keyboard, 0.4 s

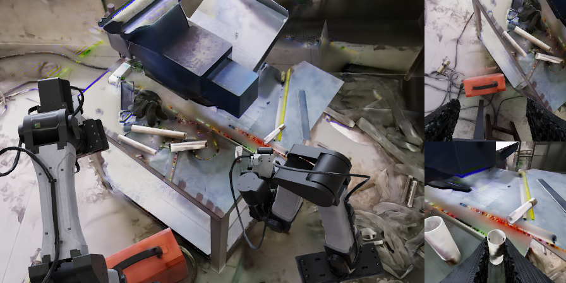R 124 1069 603, 3 25 97, 100 0 -4, 17. L -285 827 495, -4 91 41, 95 -10 31, 72. Camera 1106, 0 85 52, 100 0 0

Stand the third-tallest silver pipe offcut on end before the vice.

R> r1 z21 L> d32 f19 w22 k3 q7 l8 x22
